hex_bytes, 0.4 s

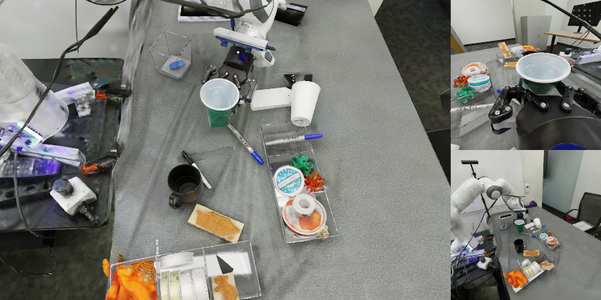R -10 637 455, -38 34 -86, -91 4 42, 83. Camera 752, 1 89 46, 100 -1 0

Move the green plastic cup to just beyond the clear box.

7F780480380D7F48060E6
